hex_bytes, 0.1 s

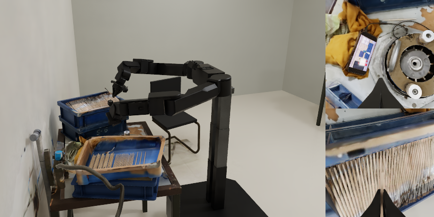R -329 664 2069, -46 89 -9, -73 -43 -54, 3. L -283 720 1705, -31 81 49, 85 0 53, 0. Base. Camera 942, 0 34 94, 100 0 0

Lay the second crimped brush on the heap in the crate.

7D37F48197F17D97D8FFF800800800800800800FFF800800800
